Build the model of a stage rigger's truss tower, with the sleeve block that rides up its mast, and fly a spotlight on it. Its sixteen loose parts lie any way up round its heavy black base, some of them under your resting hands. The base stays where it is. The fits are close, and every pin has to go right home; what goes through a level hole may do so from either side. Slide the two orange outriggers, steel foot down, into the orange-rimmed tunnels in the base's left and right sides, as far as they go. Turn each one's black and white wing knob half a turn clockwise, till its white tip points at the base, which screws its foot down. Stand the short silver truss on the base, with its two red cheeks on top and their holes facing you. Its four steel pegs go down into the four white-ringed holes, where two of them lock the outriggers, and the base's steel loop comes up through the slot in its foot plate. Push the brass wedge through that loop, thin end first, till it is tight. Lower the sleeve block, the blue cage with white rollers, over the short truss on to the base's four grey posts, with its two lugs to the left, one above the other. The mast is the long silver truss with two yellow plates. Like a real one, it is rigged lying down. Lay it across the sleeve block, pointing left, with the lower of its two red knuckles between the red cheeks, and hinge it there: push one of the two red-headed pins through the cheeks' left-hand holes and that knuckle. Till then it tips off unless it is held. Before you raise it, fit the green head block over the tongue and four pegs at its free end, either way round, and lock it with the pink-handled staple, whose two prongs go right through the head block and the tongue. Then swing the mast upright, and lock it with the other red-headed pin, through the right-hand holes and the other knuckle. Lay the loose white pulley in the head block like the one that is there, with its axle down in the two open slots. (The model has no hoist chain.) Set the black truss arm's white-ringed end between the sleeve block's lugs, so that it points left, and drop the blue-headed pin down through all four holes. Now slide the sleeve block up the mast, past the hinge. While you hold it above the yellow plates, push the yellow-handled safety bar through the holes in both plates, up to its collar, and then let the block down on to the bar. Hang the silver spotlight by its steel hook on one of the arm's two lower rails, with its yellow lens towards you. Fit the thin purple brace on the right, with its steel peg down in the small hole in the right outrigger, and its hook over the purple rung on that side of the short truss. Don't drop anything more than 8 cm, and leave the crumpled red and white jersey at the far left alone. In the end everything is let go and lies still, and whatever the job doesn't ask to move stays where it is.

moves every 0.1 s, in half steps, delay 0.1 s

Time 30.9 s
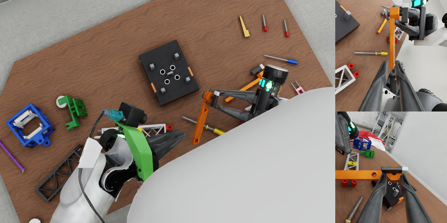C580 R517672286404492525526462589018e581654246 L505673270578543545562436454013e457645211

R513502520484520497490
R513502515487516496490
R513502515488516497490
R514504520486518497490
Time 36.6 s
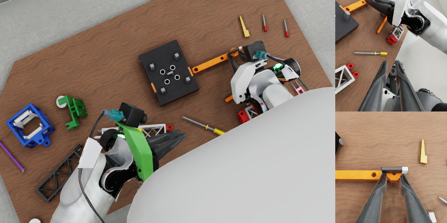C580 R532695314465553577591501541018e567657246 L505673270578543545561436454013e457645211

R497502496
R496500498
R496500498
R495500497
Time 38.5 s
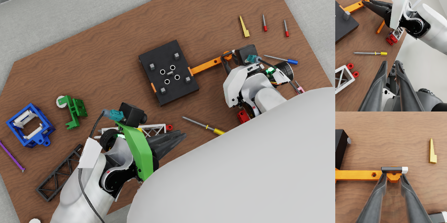C580 R528695312465554577591501540018e566657247 L505673270578543545561436454013e457645211

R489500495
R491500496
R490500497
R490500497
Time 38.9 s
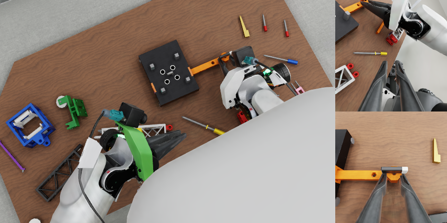C580 R527695312465554577591501540017e566657246 L505673270578543545561436454013e457645211

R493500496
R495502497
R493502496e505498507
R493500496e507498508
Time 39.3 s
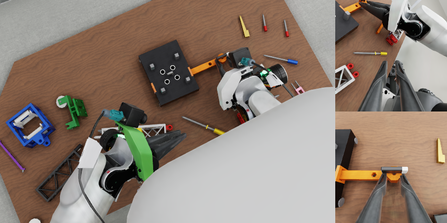C580 R525695311465554577591502540017e565657246 L505673270578543545561436454013e457645211

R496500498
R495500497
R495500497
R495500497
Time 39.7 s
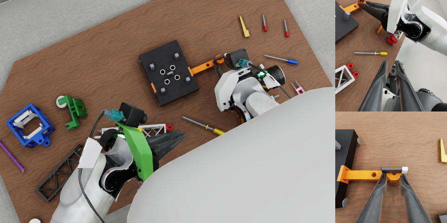C580 R524695311465554577591501540017e566657247 L505673270578543545561436454013e457645211

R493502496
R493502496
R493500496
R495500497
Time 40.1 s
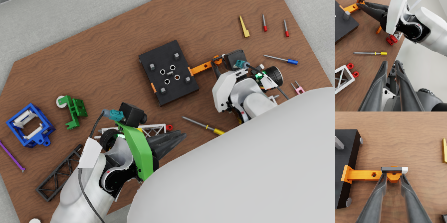C580 R523695310465554577591501540017e565657247 L505673270578543545561436454013e457645211

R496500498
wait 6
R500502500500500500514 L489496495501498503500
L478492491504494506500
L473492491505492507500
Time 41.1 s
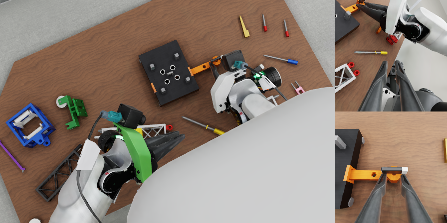C580 R523695310465554577591501541023e565657247 L503673269577543546563437454013e456645210

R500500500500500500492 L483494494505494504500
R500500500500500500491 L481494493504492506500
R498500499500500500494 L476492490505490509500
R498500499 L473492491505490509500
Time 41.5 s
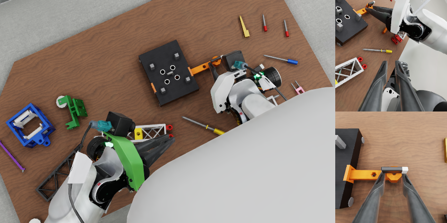C580 R523695310465554577591501541022e565657247 L499671268573545552568441456013e453643206

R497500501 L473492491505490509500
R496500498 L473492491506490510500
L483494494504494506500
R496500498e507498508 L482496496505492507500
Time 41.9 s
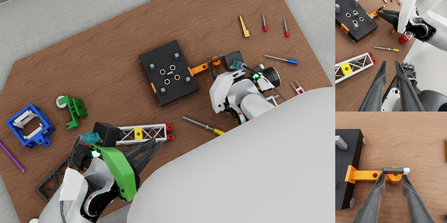C580 R522695310465554577591501541021e564657247 L494669266566547558574447459013e450640201

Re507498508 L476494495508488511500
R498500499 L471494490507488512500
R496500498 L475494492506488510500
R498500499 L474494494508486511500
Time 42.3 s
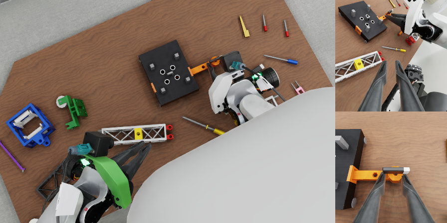C580 R522695310465554577591501540021e565657248 L489668265558549565581455462013e449638197

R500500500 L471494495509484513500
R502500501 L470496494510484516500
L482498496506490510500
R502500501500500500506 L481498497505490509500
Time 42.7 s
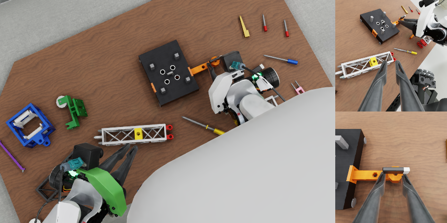C580 R522695310465554577591501541021e565657248 L483667264546549574588465468013e447635193

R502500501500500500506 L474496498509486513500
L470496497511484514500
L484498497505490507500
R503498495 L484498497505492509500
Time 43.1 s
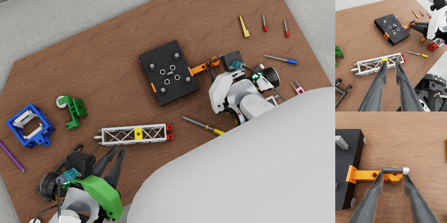C580 R522695310465554577591501541026e565657248 L479666263535548580593474475013e447634191

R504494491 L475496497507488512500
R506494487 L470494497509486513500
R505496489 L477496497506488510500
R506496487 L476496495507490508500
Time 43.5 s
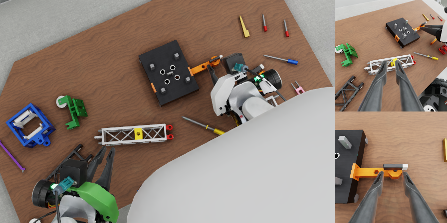C580 R522694308465553577591501541026e567657246 L474665262524546585597482482013e446632189

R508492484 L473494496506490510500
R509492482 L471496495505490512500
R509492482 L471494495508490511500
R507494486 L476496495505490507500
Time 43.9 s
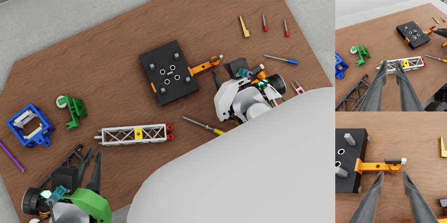C580 R524692305465553577591501541026e569657244 L468664261515543589599490488013e446630187

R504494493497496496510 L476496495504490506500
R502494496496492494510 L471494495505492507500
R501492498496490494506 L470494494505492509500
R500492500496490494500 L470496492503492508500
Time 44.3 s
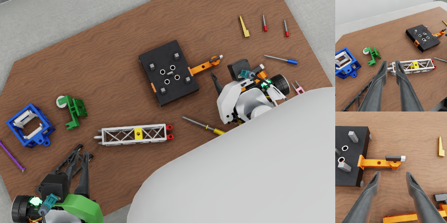C580 R524690304464556575590500544035e572657243 L463663260507540591600495494013e445628185

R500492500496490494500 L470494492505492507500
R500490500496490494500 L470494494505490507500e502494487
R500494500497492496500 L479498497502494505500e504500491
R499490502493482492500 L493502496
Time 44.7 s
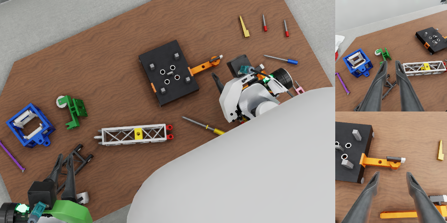C580 R525688304461559571587498550036e574656246 L457661259500537593600500500013e445626184

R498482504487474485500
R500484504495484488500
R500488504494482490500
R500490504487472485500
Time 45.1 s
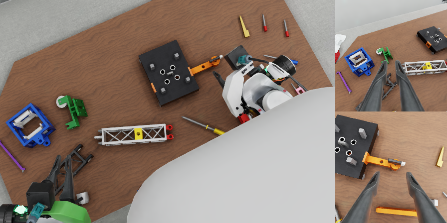C580 R524686304456567560578495562036e577655250 L457662259500537593600501500013e445626183

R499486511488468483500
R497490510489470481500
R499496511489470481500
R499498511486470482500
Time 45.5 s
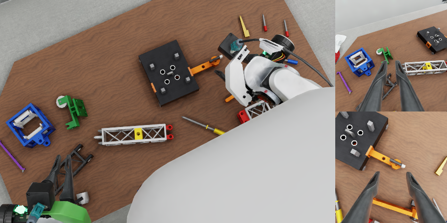C580 R524684305454577543561493579036e578652258 L457662259500537593600501500013e445626183

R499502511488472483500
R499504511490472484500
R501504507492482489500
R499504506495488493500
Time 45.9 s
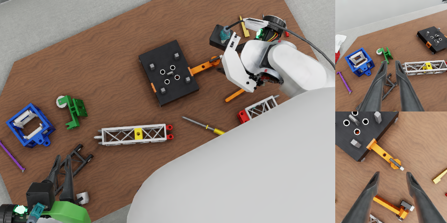C580 R524685307456586527543494590036e576649265 L457662259500537593600501500013e445626183

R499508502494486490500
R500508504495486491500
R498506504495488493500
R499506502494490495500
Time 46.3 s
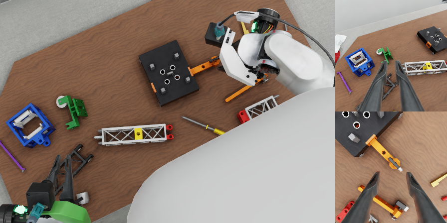C580 R524686308459589519534496594036e574647268 L457662259500537593600501500013e445626183

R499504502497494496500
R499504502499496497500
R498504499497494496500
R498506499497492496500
